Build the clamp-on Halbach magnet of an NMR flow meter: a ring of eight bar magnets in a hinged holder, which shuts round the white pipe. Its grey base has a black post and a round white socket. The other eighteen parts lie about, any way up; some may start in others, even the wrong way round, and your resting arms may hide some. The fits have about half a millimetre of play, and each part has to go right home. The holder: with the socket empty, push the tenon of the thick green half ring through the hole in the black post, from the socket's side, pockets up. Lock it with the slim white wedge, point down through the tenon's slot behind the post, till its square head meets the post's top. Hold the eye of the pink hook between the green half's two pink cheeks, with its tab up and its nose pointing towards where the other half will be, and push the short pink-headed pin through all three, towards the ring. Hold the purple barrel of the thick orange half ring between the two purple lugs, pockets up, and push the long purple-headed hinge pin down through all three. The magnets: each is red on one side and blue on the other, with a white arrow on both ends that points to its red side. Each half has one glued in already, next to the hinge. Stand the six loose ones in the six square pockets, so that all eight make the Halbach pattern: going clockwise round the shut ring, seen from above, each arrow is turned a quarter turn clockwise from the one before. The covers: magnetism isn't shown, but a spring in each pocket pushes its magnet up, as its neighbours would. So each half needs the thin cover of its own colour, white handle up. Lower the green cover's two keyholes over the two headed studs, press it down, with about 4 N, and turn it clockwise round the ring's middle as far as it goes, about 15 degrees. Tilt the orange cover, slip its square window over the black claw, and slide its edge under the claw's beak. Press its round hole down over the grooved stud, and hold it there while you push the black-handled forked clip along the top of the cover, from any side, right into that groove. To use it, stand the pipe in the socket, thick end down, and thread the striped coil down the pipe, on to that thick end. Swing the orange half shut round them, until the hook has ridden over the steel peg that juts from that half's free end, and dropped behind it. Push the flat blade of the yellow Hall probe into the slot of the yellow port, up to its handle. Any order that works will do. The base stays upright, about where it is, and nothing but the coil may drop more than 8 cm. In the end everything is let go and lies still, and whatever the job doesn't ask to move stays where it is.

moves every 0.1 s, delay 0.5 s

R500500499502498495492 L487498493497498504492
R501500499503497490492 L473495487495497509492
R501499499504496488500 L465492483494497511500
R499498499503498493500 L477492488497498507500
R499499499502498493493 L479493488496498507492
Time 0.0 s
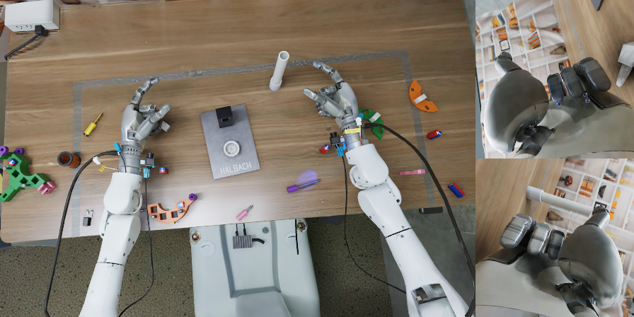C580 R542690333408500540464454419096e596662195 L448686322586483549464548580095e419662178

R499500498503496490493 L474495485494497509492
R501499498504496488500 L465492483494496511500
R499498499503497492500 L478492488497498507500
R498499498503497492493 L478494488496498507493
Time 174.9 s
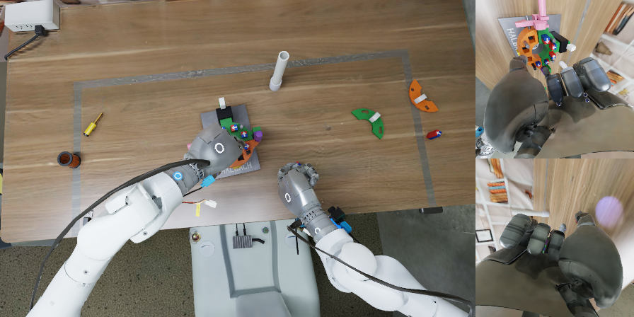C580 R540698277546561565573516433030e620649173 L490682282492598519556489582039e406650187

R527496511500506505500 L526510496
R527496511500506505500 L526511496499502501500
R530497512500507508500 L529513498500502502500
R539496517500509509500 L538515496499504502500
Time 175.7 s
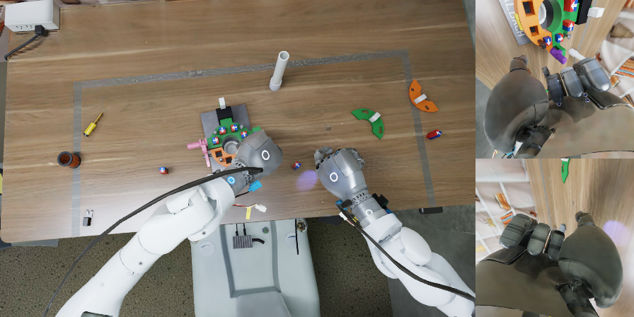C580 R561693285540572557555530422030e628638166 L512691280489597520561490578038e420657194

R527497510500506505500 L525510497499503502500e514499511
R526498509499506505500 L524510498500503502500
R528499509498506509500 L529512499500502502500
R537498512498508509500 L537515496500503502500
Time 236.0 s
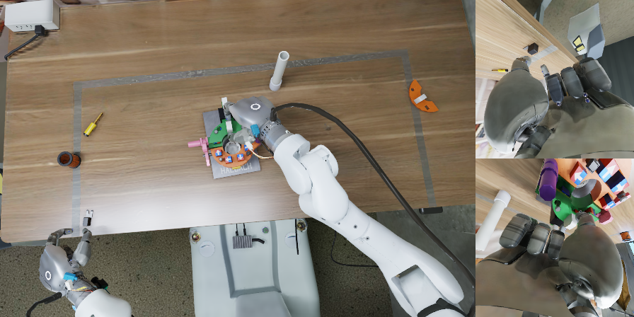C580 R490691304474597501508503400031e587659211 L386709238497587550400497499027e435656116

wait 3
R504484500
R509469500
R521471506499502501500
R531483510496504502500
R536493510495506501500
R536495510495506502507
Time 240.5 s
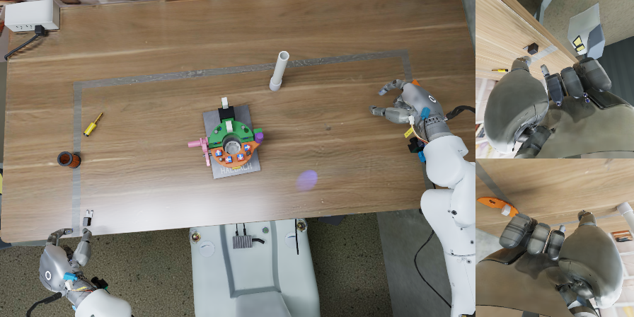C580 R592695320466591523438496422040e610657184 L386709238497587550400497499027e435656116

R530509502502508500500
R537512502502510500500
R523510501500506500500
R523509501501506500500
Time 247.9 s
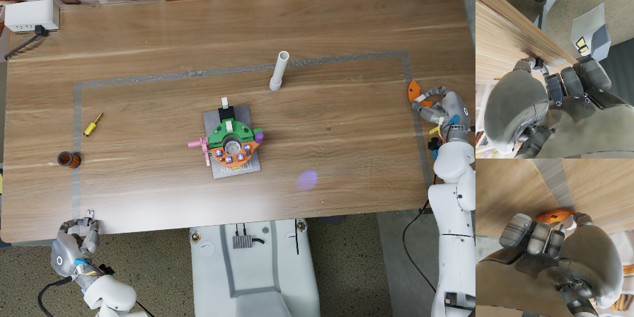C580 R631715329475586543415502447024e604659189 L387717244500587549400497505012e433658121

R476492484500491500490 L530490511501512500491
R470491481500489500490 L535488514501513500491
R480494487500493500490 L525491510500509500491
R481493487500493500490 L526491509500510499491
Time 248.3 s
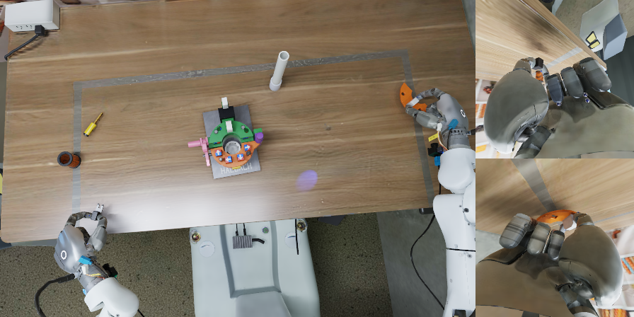C580 R621711324469586540423502436024e607659181 L398711249506587549402497519012e428655120

R476492484500490501490 L530489511500512500491
R471491482500489501490 L535487514501513500491
R481494488500493500490 L526491510501509500491
R480494487500492500490e509493491 L526490510501510500491
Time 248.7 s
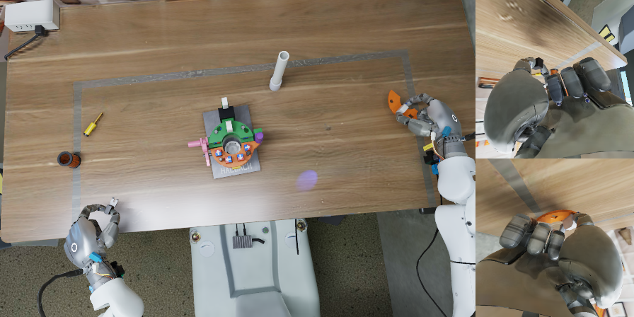C580 R612708318465586536431502428024e609658175 L409707253513586548406496533012e424653119

R475493484499490500490e510491490 L531489512500512500491
R471492481499489499490 L535486515501514500491
R480494487500493500490 L525489511501509500491
R480493488500493500490 L525489510501509500491
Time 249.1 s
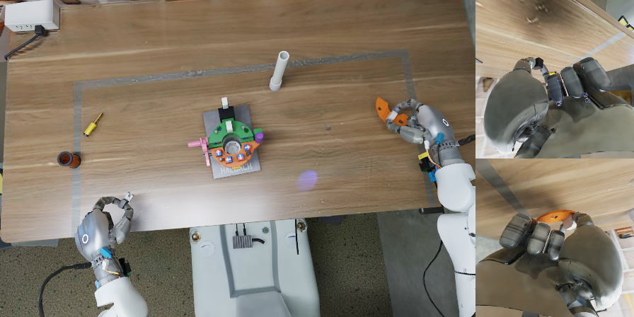C580 R602706312460586531440501420024e612656170 L420704256520586546411496546012e418651121

R476493485500491500490 L531489512500512500491
R470491482500489500490 L536486514501514500491
R480494487500492500490 L525489510501509500491
R480494487500492500490 L525489510501509500491
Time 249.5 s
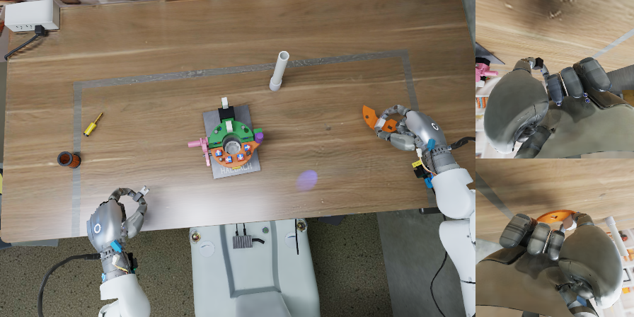C580 R592703307457586526451501413024e614654167 L430700260527586543419496558012e414650125

R476493484500491500490 L530488512500512500491
R470491482500489500490 L536485514501514500491
R480494488500493500490 L525489510501509500491
R480494488500493500490 L525490510501509500491
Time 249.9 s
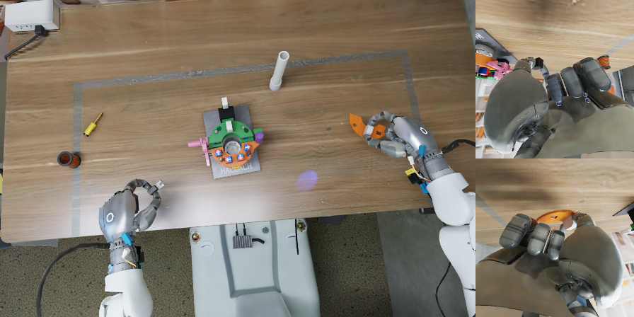C580 R582701301454586520462501408024e616652164 L441697264532586539428496569012e409649130

R474494484499491501490 L531489511501512500491
R468492481499488501490 L535486514501514500491
R478495487500492500490 L523491510500509500491
R478494489500493500490 L510496505500504500491
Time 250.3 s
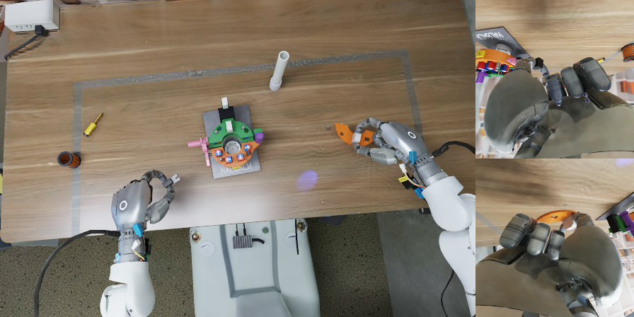C580 R573698296452586515473501404024e617651163 L452693269537586535438495579012e405649136

R472494487500492501490 L503500500
R465492485500490501490
R477494490500493501490e504496505
R476493492500494501490e503497507
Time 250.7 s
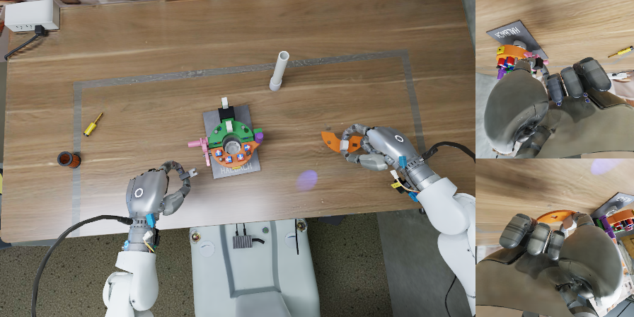C580 R563695290450586508485501401024e618650163 L463689273542586529451495587012e403649143

R471493492500494501490
R463492489500492502490
R476495493500494501490
R476495496500495502490
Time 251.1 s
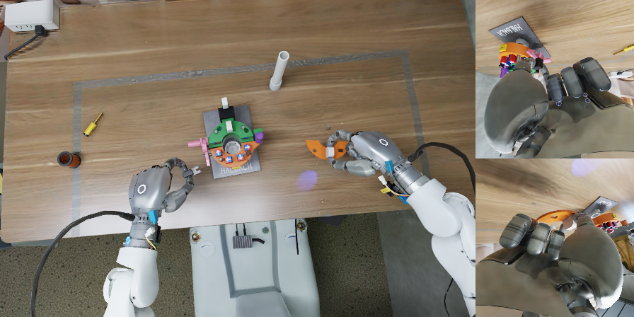C580 R552693285448585502496500400024e619650165 L463689273543586529451495587012e403649144

R470493496500495503490
R463491494500495503490
R475494496500497502490
R474495499500497502490
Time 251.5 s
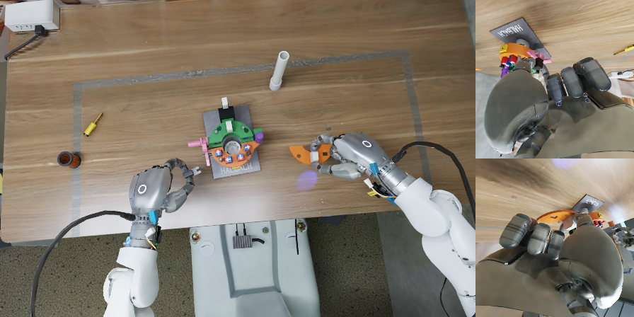C580 R542691282447585498504500400024e619650168 L463689273543586528452495587012e403649144

R469495501500497503490
R462492500501496504490
R475495499501498502490
R476495501500498502490
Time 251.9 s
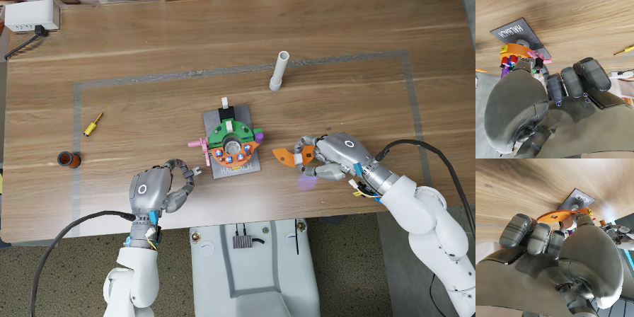C580 R530688281444583495509501400024e616652171 L463689273543586528452495587012e403649144

R470494502500498503490
R462492502501497504490
R475495500500498503490
R477496501500498503490
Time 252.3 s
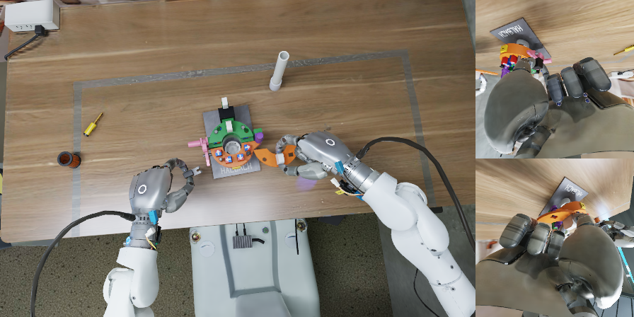C580 R519686281441581494513502401024e612656176 L463689273543586528452495587012e403649144

R477497503
R475496502500499502490
R479496501500499502490
R483497501500499502490e495501509
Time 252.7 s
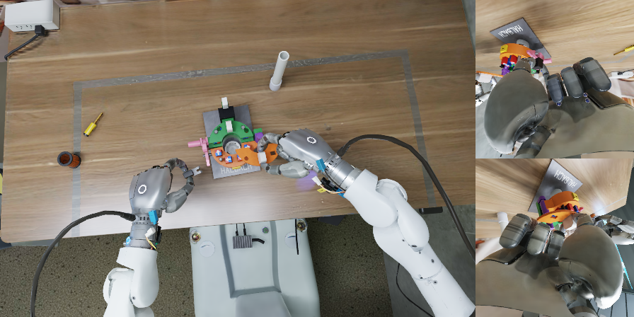C580 R507683282438578492516503401024e608659180 L463689273543586528452495587012e403649144

R491499501e499499506
R495504501
R497507501
R497508501500499500490
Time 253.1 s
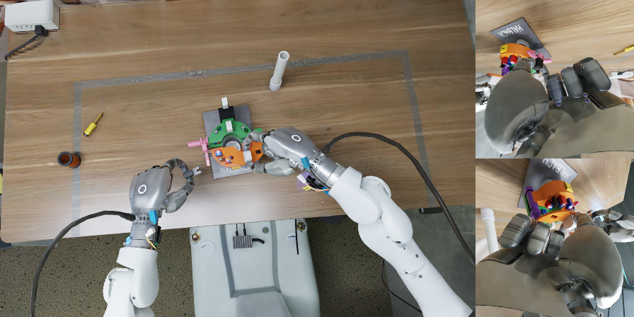C580 R499682283436576492517503401024e604661183 L463689273543586528452495587012e403649144

R496507501
R496507501
R496507500500500501490
R497506500
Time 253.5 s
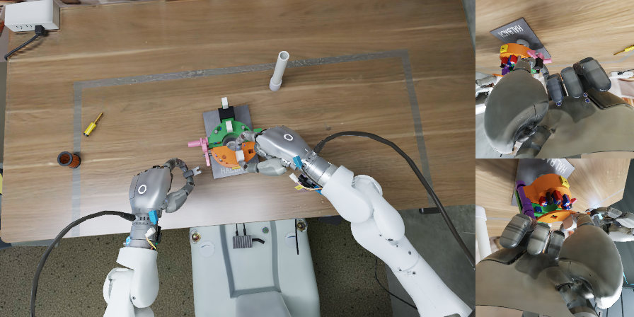C580 R496683283435576491517503401024e603661185 L463689273543586528452495587012e403649144

R499504501
hold
hold
hold
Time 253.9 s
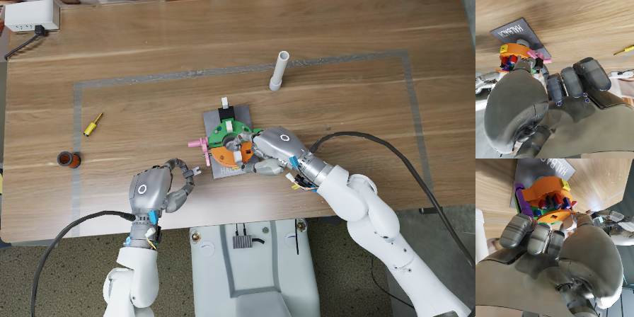C580 R494685283435575491518504402024e602662186 L463689273543586528452495587012e403649144

hold
R501501500
R503503500501501501490
R504505500
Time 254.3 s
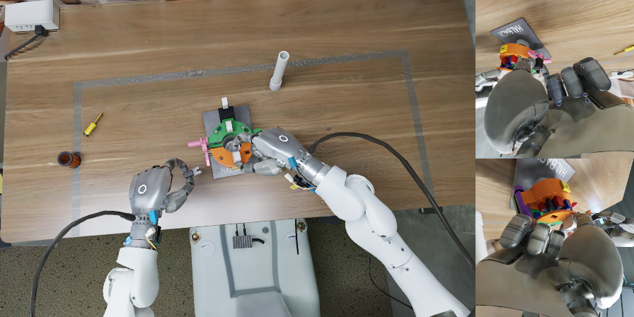C580 R494687283434575491518503402024e601662185 L463689273543586528452495587012e403649144

R505507500500502500490
R503505501
R501504500
R500502501
R500502501
R501502501
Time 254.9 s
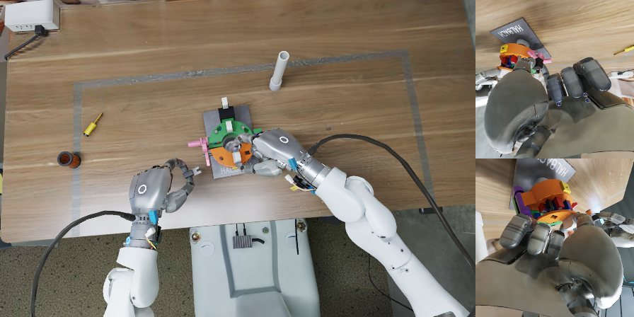C580 R495687283433574492517505402024e601662184 L463689273543586528452495587012e403649144

hold
R501501500
R501501499
hold
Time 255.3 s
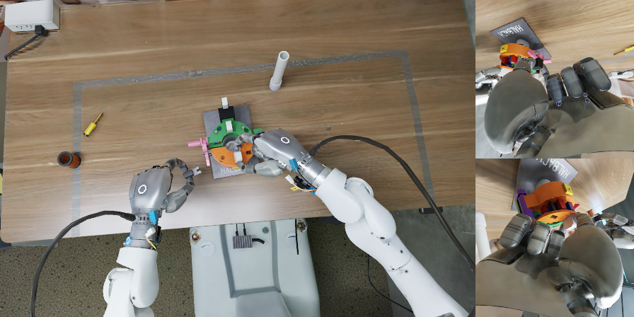C580 R495689283434574493516505401024e601662184 L463689273543586528452495587012e403649144

R500501499
R500501500
R500501501
R501501501
R501501500
R501502500
R500504500
R500506500
R500506500
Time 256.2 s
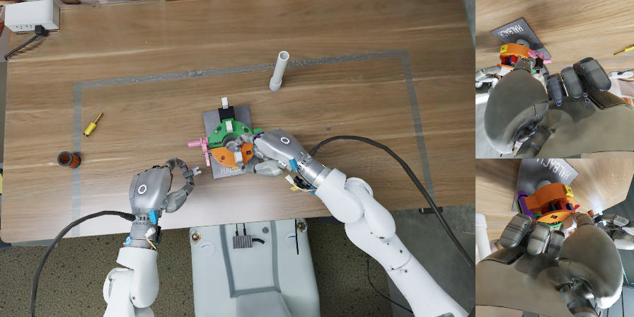C580 R495689283434574493516505401024e601662184 L463689273543586528452495587012e403649144

R500504500
hold
hold
hold
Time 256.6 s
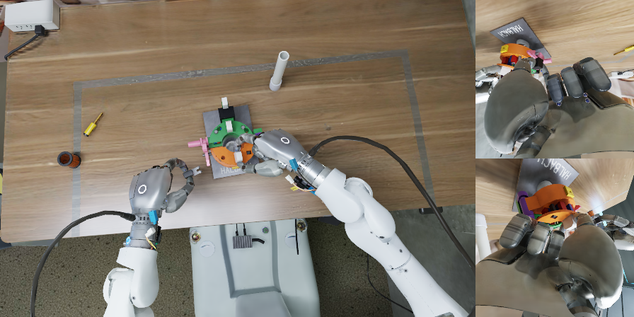C580 R495690284434574493516505401024e601663184 L463689273543586528452495587012e403649144

hold
hold
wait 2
R498500500
R496501500
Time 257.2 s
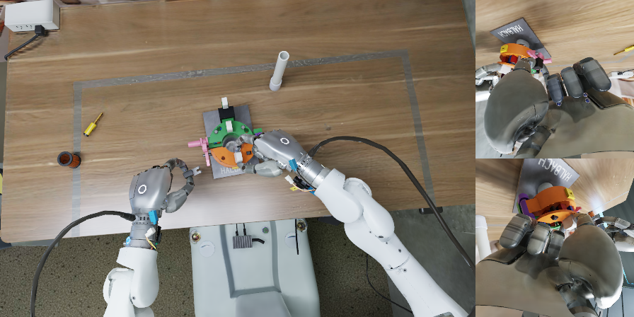C580 R495691284434574493516505401024e601663184 L463689273543586528452495587012e403649144

R496501499
R496501499500500499490
R497501499501500497490
R498502499501500496490
R500500500500500500490
R500500500500500500490
hold
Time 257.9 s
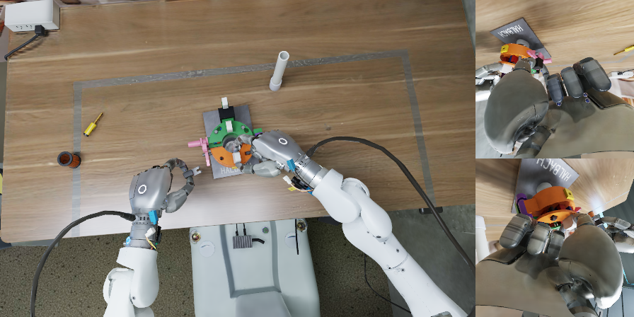C580 R494691284434575493516505401024e600663184 L463689273543586528452495587012e403649144

hold
hold
hold
R500501500500500498490
